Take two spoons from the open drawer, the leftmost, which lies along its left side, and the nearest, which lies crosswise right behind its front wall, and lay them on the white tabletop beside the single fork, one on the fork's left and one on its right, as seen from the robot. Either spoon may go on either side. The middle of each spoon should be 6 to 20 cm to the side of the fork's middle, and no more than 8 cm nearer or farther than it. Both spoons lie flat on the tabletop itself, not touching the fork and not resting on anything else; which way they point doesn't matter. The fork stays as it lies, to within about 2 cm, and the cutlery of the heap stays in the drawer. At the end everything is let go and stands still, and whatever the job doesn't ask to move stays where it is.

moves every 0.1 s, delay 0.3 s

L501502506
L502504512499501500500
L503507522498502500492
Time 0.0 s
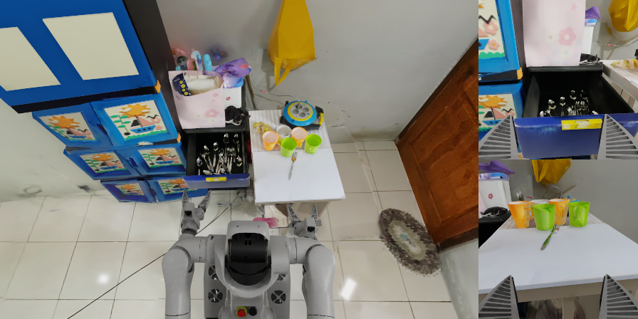C559 R566811372505535594600502494119e538741220 L437808392504532595600499496119e429762228

L504506530497503501493
L507506539497505501487
L509506545497507500491
L510506548496508501485
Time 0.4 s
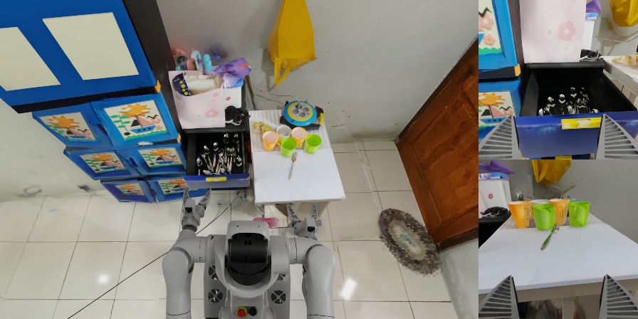C559 R566811372505535594600502494119e538741220 L437812399506536593600499494111e426773236

L510506549495509501491
L512505550493512502484
L512506550492514503489
L512504550492518504482e447504596
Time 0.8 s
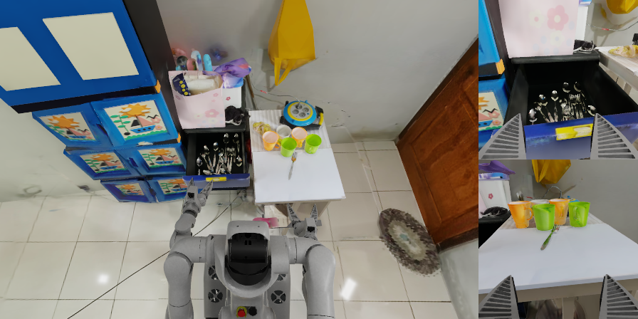C559 R566811372505535594600502494119e538741220 L442817415515543589599499484091e417792260

L511505548490520505489
L508506543489520507484
L508505538490521508491
L505506532490521509487
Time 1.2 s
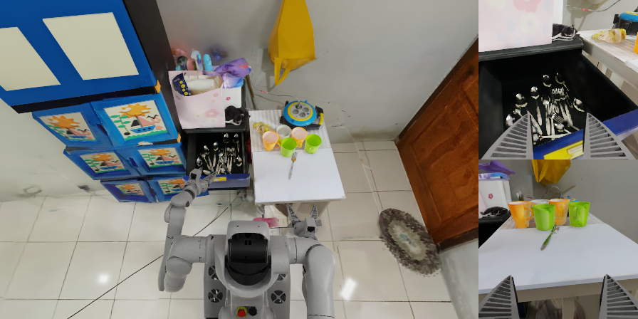C559 R566811372505535594600502494119e538741220 L449823432534557575592498460067e402796294

L501506529491520510492
L498504525492518510490e476434560
L497501523494517509495e487438554
L494500522496516509493
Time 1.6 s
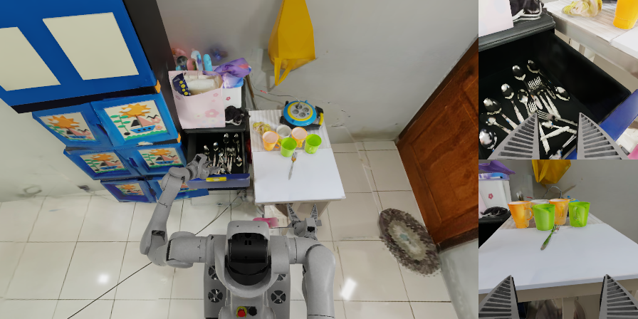C559 R566811372505535594600502494119e538741220 L457830441548572550574497433048e387779325

L496500520496515510495
L499503517496516511493
L503506516496518510495
L506512513496519511494
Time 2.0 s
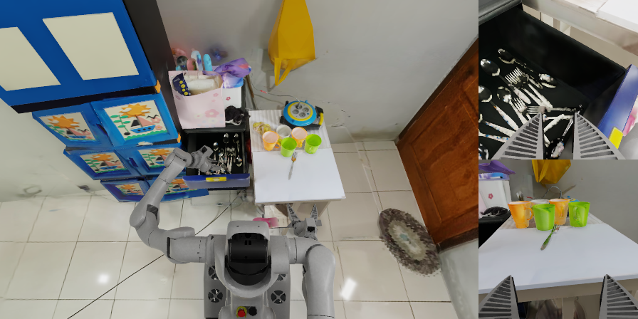C559 R566811372505535594600502494119e538741220 L459837444548583528556497417038e385760346

L508518510496520512500
L510528505495521512495e542480542
L510536503495521512500e549484540
L508532505497517510500
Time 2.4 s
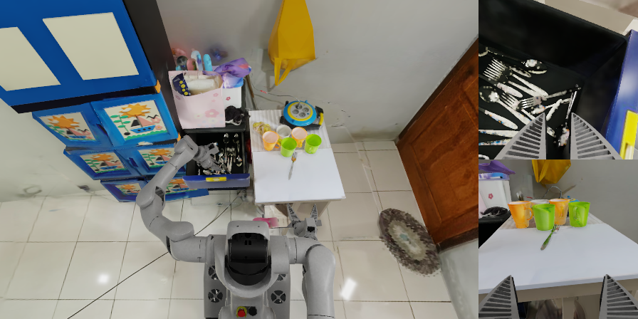C559 R566811372505535594600502494119e538741220 L459847445537592509532496405030e396751363

L509530503498513507500
L507527498498509505500
L505521497498506503500
L503513498499503502500e519494508
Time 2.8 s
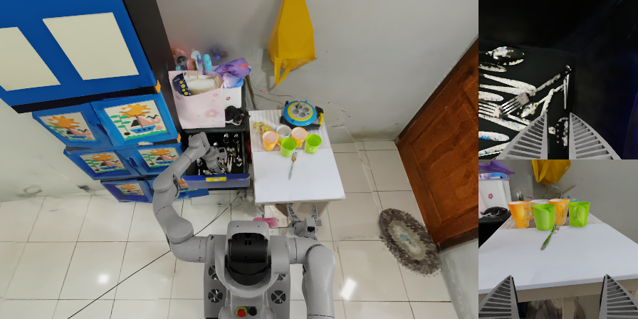C559 R566811372505535594600502494119e538741220 L461863445524597495509493401027e412748375

L501509499499502502500e514492507
L500498506
L501498504
hold
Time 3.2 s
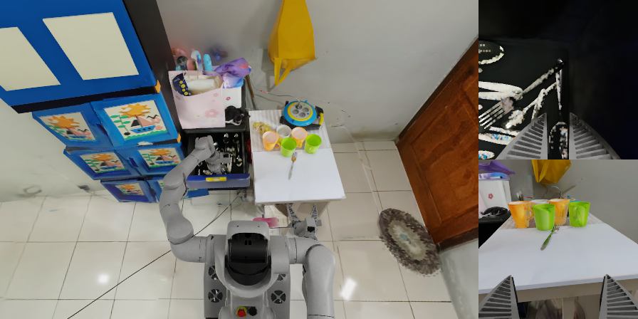C559 R566811372505535594600502494119e538741220 L462870443519598492504491401027e421748378

hold
hold
hold
L500506498
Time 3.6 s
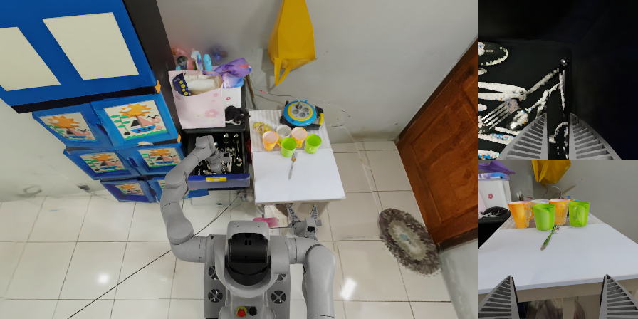C559 R566811372505535594600502494119e538741220 L463870444520598492504491400027e423748378

L502512497499500500500
L503520494499499500500
L505524492499498500500
L503521493
L502517496e516503503
L502512498e516500503
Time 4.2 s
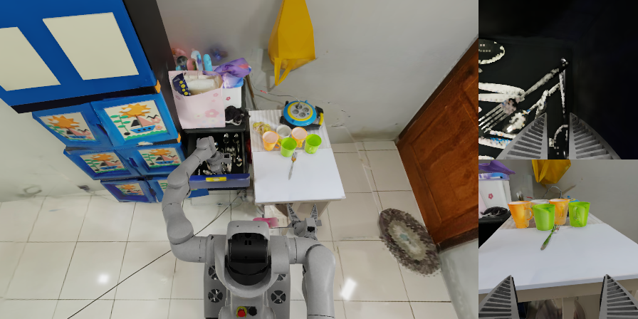C559 R566811372505535594600502494119e538741220 L463876443519598492505491401027e426749379

L502505502
L503503503
L502504501
L502503499
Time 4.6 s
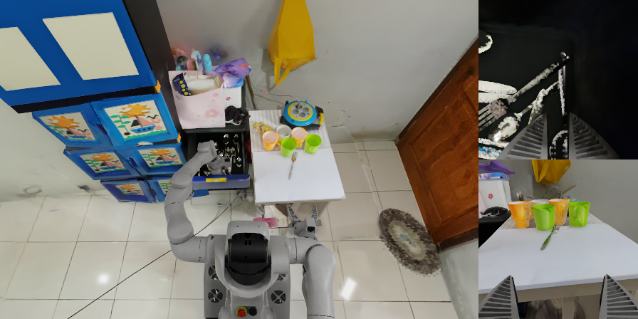C559 R566811372505535594600502494119e538741220 L463881441519598491505490401027e430751379

L502503498
L501502498
L501502498
L501502498
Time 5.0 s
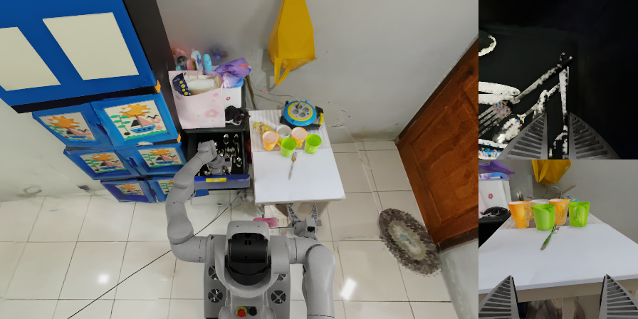C559 R566811372505535594600502494119e538741220 L464881442519598491505490401027e431751379

L501502498
L500502498
L500501499
hold
L500501499
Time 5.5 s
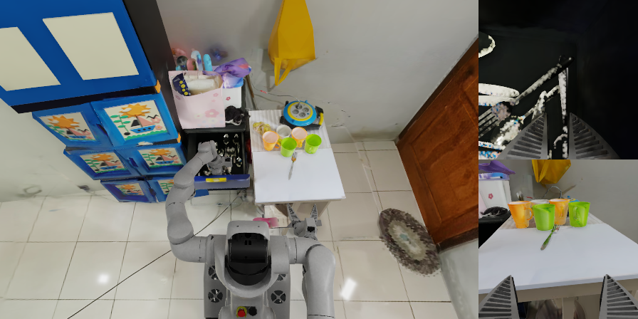C559 R566811372505535594600502494119e538741220 L464881442519598491505490401027e431751379

L500501498
L500501498
L500501499e504501500
L499502499e505501501
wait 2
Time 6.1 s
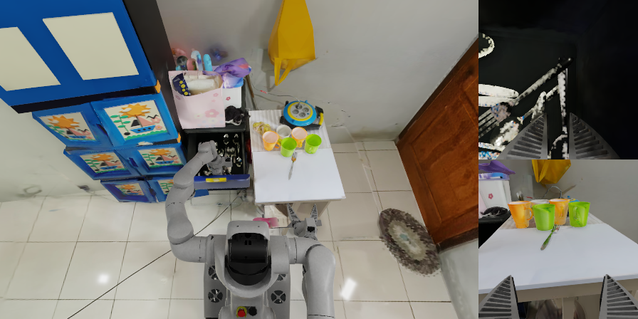C559 R566811372505535594600502494119e538741220 L464881442520598491505490401027e431751379

hold
hold
L499501500500500500474
L498502499500500500474
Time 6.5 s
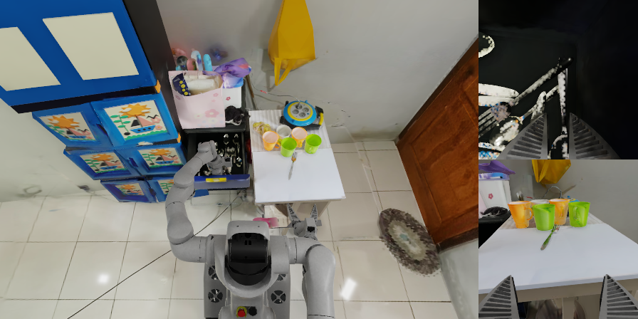C559 R566811372505535594600502494119e538741220 L464881442520598491505490401027e431751379

L499501499499500500492
L499501499499500500494e505499501
L496499500500500500494
L493497501501500500494
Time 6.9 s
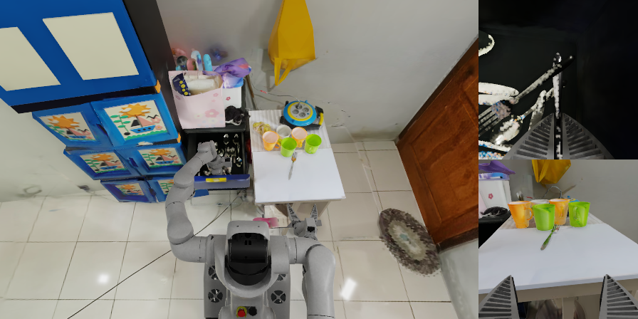C559 R566811372505535594600502494119e538741220 L464882442520598491505490401007e431751379

L486492503
L481489504502499500494
L483479505502499499494
L487471506502499498494e471478497
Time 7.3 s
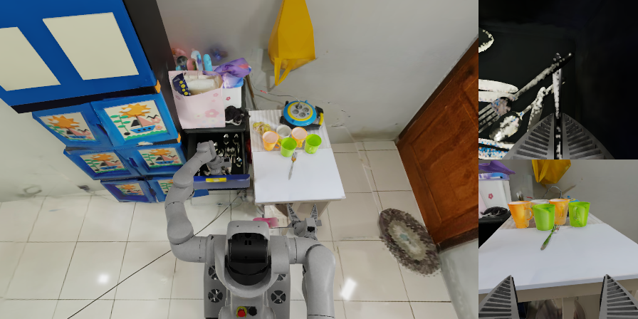C559 R566811372505535594600502494119e538741220 L461881442519598491505490401007e428749379

L492469507503499497494
L494470509504499498494
L496482505
L498492503
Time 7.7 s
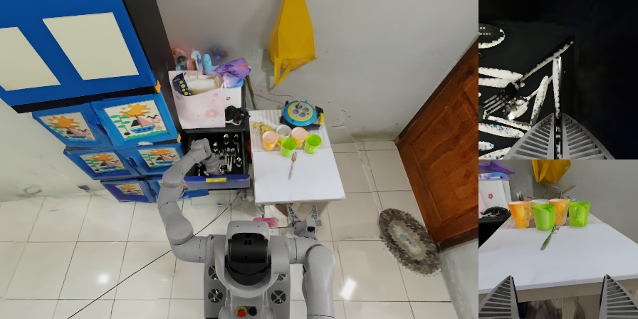C559 R566811372505535594600502494119e538741220 L457872443522597494504493400007e419745378

L500497502
L501498502
L501498502
L501498502
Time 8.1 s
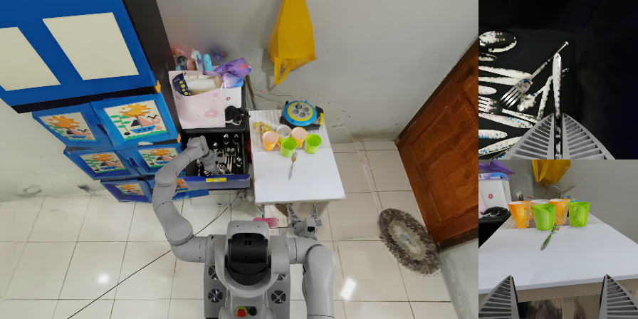C559 R566811372505535594600502494119e538741220 L456868444522597496505494400007e414741377

L501498502
L501498502
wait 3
L500490502500498498494
L499480504500497497494
L497464506501494496494
L498453507501491495494
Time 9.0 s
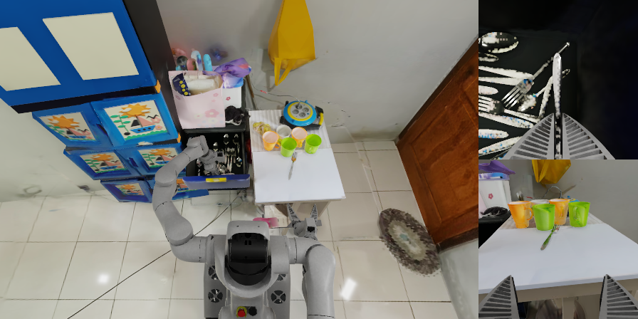C559 R566811372505535594600502494119e538741220 L456866445524597496506495400007e413740377

L499441507501487494494
L501434505500485494494
L506434501500482495494
L512437497501481495494
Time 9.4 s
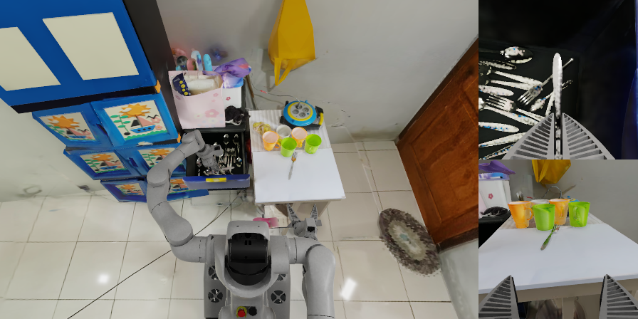C559 R566811372505535594600502494119e538741220 L457849447531595500518494402007e405733373

L519449489500482496494
L522461485498482497494
L525474482497485498494
L525485480497487499494
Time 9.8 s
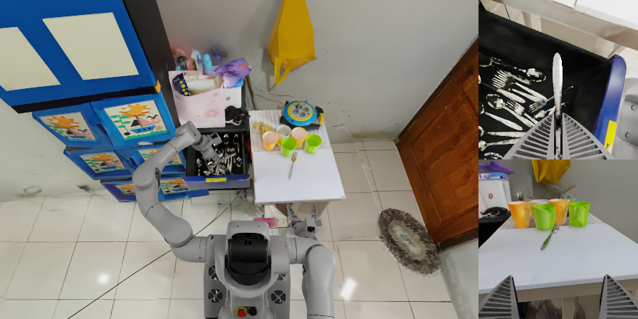C559 R566811372505535594600502494119e538741220 L464823446538592510542492410007e397725368

L527493480496490499494
L525493484497492500494
L524488493499492500494
L525487495500492500494
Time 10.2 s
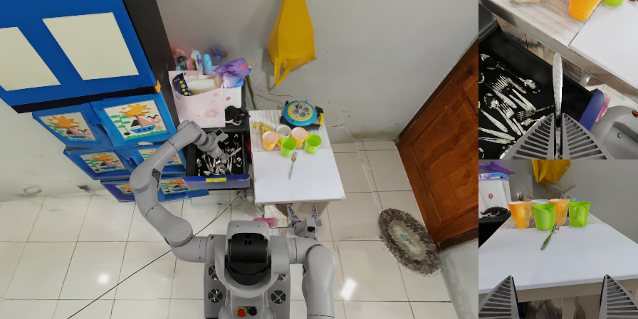C559 R566811372505535594600502494119e538741220 L476814438540591513558486420007e395724367

L526492493499492500494
L528494491498492499494
L535493492498492499494e514479507
L540492492499492499494e517477508
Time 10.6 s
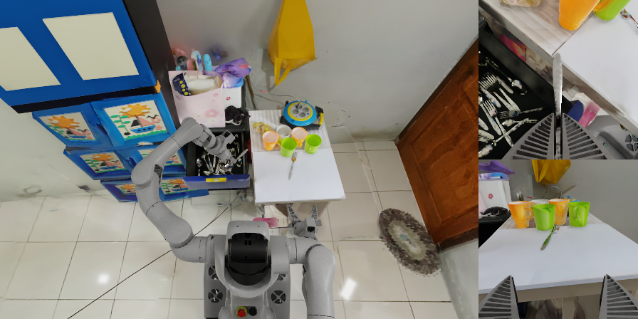C559 R566811372505535594600502494119e538741220 L486810433539591514567483428007e399719369

L552486493499491498494
L561490488497490497494
L567495487496490497494
L570497487496491497494
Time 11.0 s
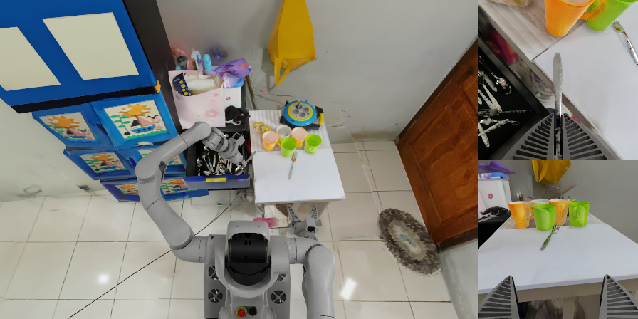C559 R566811372505535594600502494119e538741220 L502808428539591515575478438007e407714373

L571499489496492497494
L571500490495492497494e554491513
L571502492494493497494e559492510
L573498497496494497494
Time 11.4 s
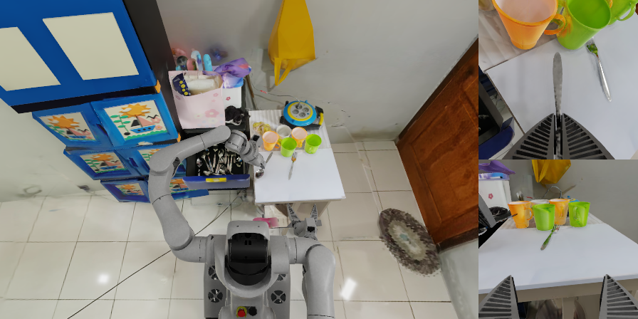C559 R566811372505535594600502494119e538741220 L529806422541590514582471450007e422712378

L572502497496495497494
L571507496495496497494
L562510497495497497494
L555513497495498497494
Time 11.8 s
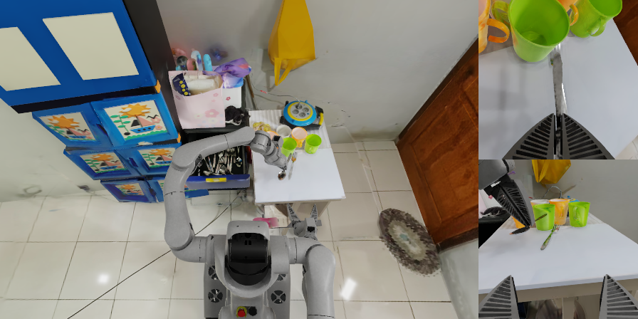C559 R566811372505535594600502494119e538741220 L557806420543590512585464461007e445711380

L542515497496499498494
L532516495
L520516497499500500494e529517489
L514516498e522516490
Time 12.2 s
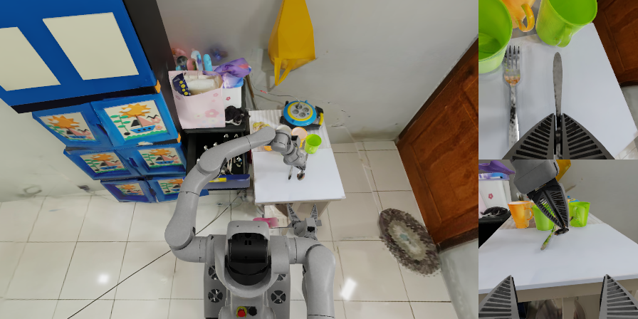C559 R566811372505535594600502494119e538741220 L578810421546588508585459467007e467716376

L508519495498500500494
L506515496
L503511499
L501510499
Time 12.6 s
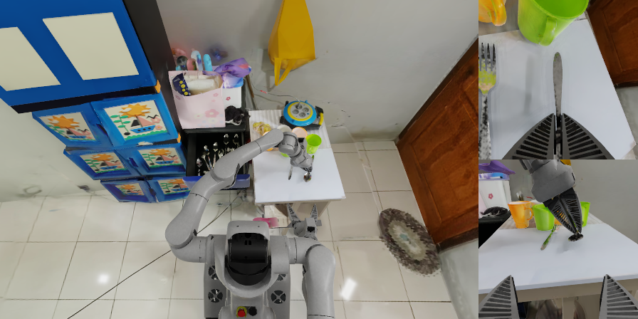C559 R566811372505535594600502494119e538741220 L585815420547588507585458467007e478720372

L500508499
L499506499
L499504500500500500516
L499504500500500500516
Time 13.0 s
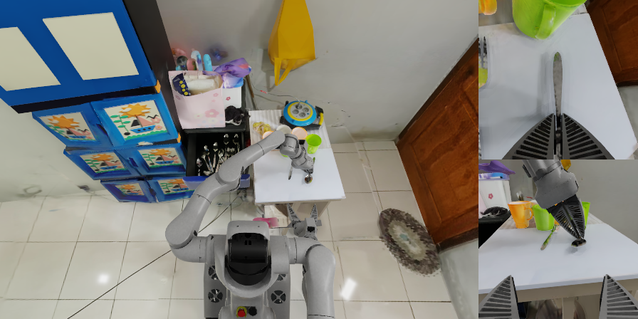C559 R566811372505535594600502494119e538741220 L586817420547588507585458468007e481721370

L498503501500499500514
L498503501
L498503502e503502498
L499502501e505502497
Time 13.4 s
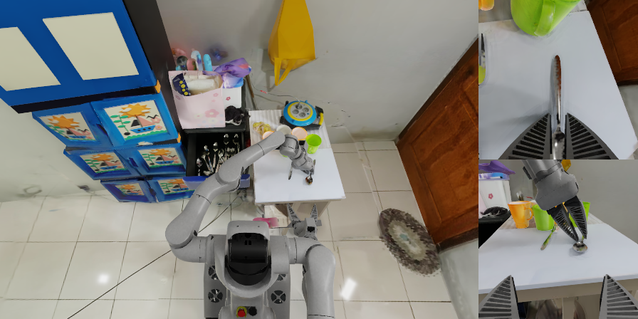C559 R566811372505535594600502494119e538741220 L586818419547588507584458467021e481722370

L500499503
Le503503498
hold
hold
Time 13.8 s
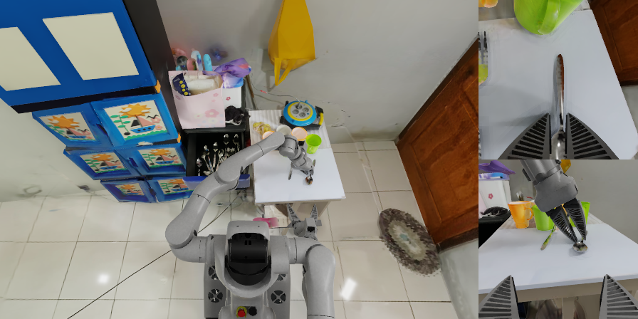C559 R566811372505535594600502494119e538741220 L585819419547588506585457468021e481722370

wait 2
L497497500e497499502
L495494500e490499506
L488487504e476499514
L481486504501499501500
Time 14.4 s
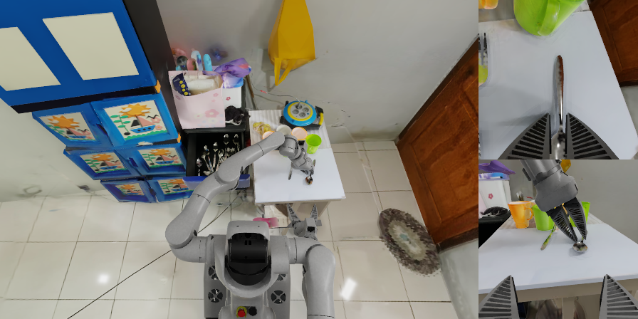C559 R566811372505535594600502494119e538741220 L585819419547588506585457468021e479721371

L467489506502499503500
L458486508502499503500
L446485514504498503500
L437487517505497504500
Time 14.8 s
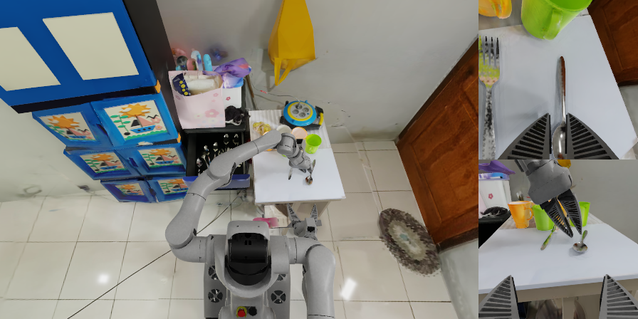C559 R566811372505535594600502494119e538741220 L579814419545589508585460467021e467720376

L432490519505496504500
L432492519505497504500
L432495519505497504500
L431498521505497505500
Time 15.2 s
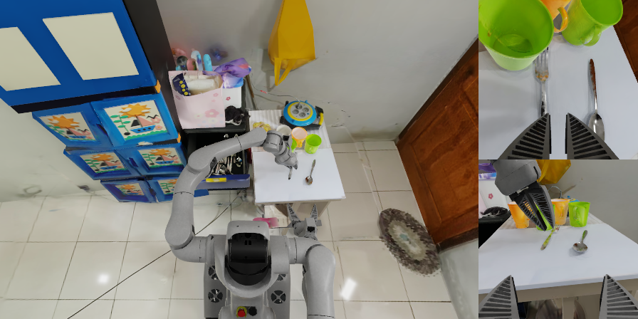C559 R566811372505535594600502494119e538741220 L556809425540590514588466467021e447717381

L430501521504497505500e458482490
L430501521504497505500e461480487
L433496523505497504500
L434499522505497504500
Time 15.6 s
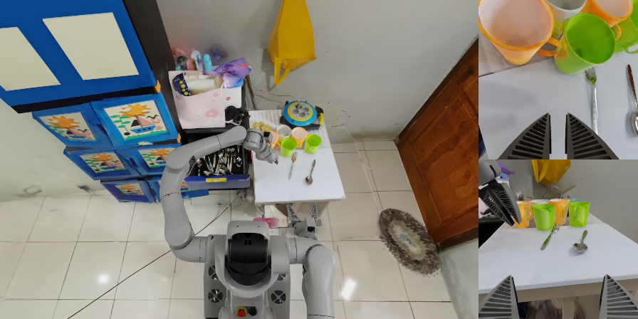C559 R566811372505535594600502494119e538741220 L530809432534592521591474468021e428714380

L433505520503496504500
L433506520503496504500e472491485
L434509520503496505500e476491485
L436506522503495504500
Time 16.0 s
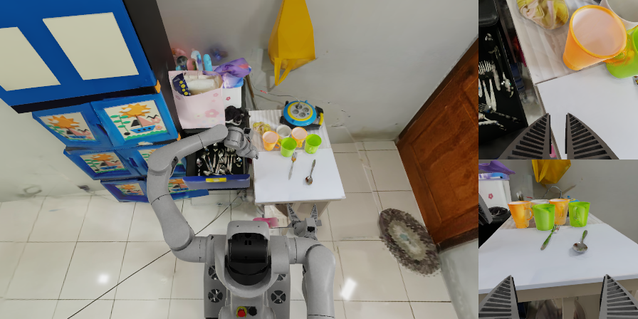C559 R566811372505535594600502494119e538741220 L504809442528592528593481470021e414709375

L437513521502494504500
L435519520502493505500
L438526516501492506500
L439531514500491506500
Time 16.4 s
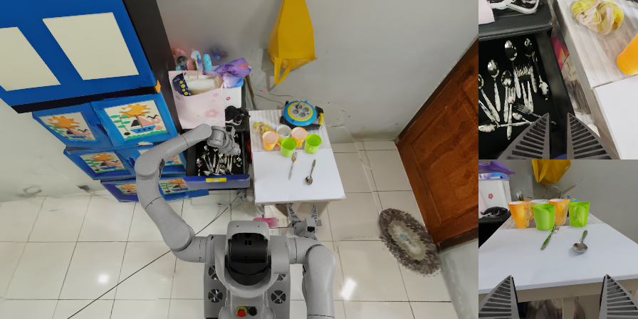C559 R566811372505535594600502494119e538741220 L479813451520592534596488475021e405709371

L443538512499490506500
L446543510499489506500
L452549507498488507500
L455553504498488507500
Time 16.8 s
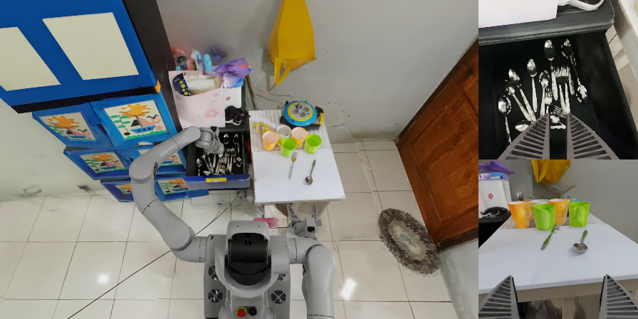C559 R566811372505535594600502494119e538741220 L455824459508593537599497486021e401713369

L462558501497489507500
L466561499496489508500
L474557498496490507500
L481551497497492505500
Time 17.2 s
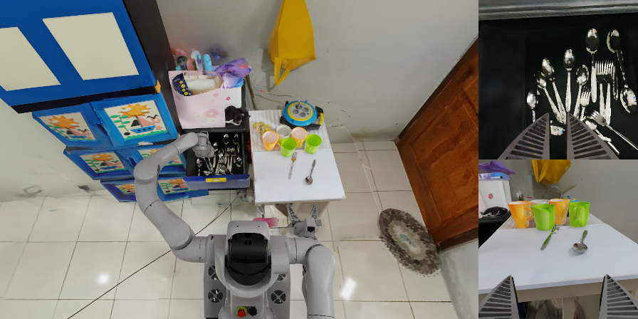C559 R566811372505535594600502494119e538741220 L437843462493593535600506503021e404721373

L487540496497495504500
L490533495497496503500
L495523497498498502500
L497517496499499501500
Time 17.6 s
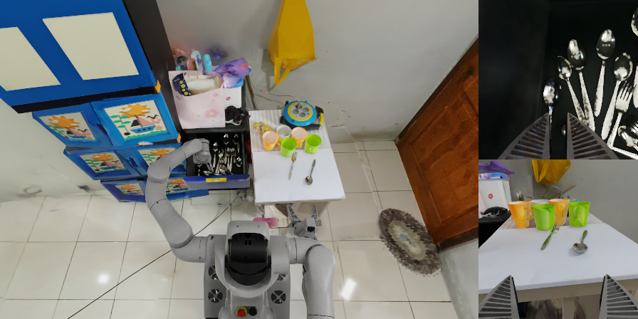C559 R566811372505535594600502494119e538741220 L428862463481594530598515514021e412731377

L498509497
L498504498e506499502
L499502499e506497502
L502497503
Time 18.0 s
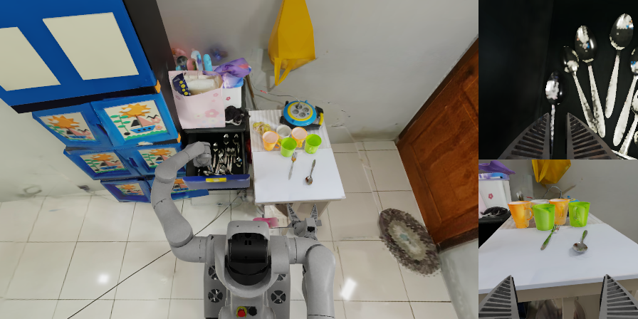C559 R566811372505535594600502494119e538741220 L427868462479594528597517516021e417735379

L501498502
hold
hold
L498505500499501501500
